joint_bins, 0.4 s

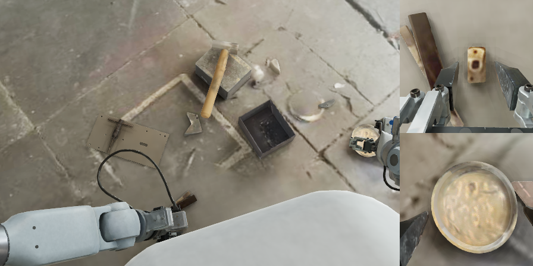R joints -92 46 28 79 65 -24 14, 257 -544 18, 37 -18 -91, -43 -90 0, 101. L joints 11 -55 96 -91 -34 18 3, 200 46 16, -4 -40 -91, -99 11 -1, 39. Camera 94 21 1195, 28 -9 -96, -31 -95 0

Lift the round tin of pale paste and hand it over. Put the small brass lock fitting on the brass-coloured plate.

130 127 126 125 129 129 127 129 129 127 128 129 128 128 128 0
